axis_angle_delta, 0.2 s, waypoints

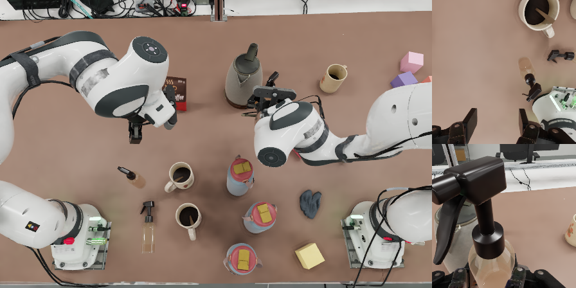R 406 -160 219, 83 -12 -54, -14 -99 0, 43. L 241 273 298, -7 38 -92, -99 -12 3, 54. Camera -89 8 1036, 36 2 -93, -1 -100 -2

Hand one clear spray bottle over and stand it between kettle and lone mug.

right position: 1.8 -3.2 -0.3; rotation: 0.09 0.10 -0.99 4.8; gripper: 0.2
left position: -2.7 1.8 -1.9; rotation: -0.05 -0.18 -0.98 11.1; gripper: 5.5
